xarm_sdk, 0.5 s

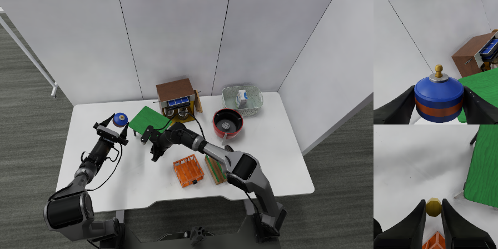R 304 136 156, 14 47 -87, 93 -37 -5, 19. L 400 268 250, 92 -38 -9, -37 -79 -48, 58. Camera -97 25 1035, 51 -4 -86, -6 -100 0
right.set_servo_cartesian([304.3, 136.2, 156.3, -176.7, -29.1, 66.6])
right.set_gripper_position(160)
left.set_servo_cartesian([400.5, 268.2, 249.8, -100.4, -60.6, -103.2])
left.set_gripper_position(493)

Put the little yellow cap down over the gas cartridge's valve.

right.set_servo_cartesian([316.6, 123.5, 247.5, -173.0, -39.4, 66.3])
right.set_gripper_position(100)
left.set_servo_cartesian([390.2, 251.6, 243.9, -103.6, -60.4, -101.4])
left.set_gripper_position(147)
